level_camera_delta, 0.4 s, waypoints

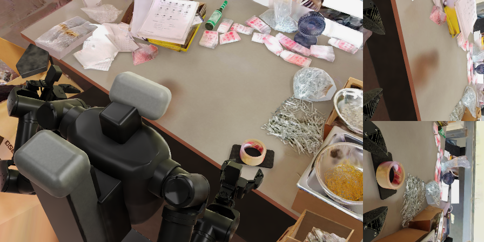R 238 1361 921, 45 31 84, 89 -3 -46, 88. L -379 1355 1226, 70 58 42, 53 -1 -85, 92. Camera 1517, 0 77 64, 100 0 0

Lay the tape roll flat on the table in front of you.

R501523582456475515457
